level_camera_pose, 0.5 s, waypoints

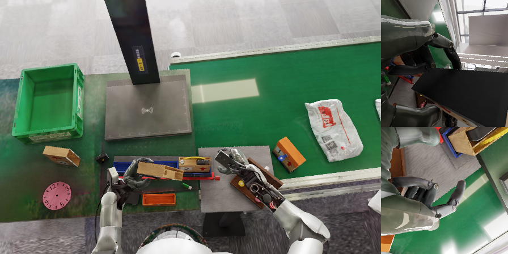R 124 1159 391, -73 68 1, 1 -1 100, 58, tips 23 105 123, 22 173 124, 2 108 56, -15 114 66, -36 110 60. L -166 1017 300, 89 -40 -22, -14 22 -97, 52, tips 21 -105 128, 23 -169 128, 2 -109 60, -15 -115 69, -37 -114 64. Camera 1300, -1 90 43, 100 1 0
R531790348427568501501499600058t500500500i500500500m500500500r500500500l500500500 L458754325589460478486522403052t500500500i500500500m500500500r500500500l500500500

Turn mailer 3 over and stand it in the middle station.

R505773332402517500497486599062 L458754325588457478486522403005
